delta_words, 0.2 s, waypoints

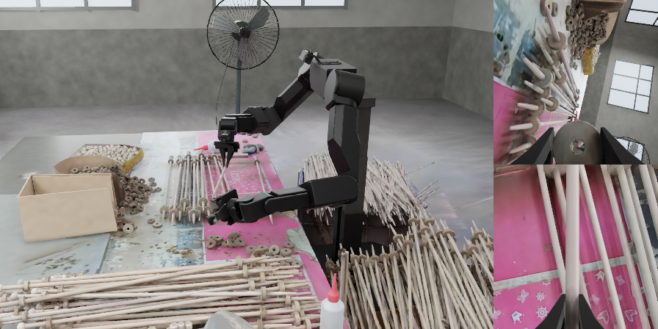R -86 691 1892, -5 83 -55, -100 -1 8, 9. L -106 684 1483, -68 23 69, -25 -97 7, 34. Camera 811, 0 34 94, 100 0 0

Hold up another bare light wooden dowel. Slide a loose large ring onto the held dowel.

R right 0 close 9 L left 12 up 2 away 3 tipaway 0 close 34
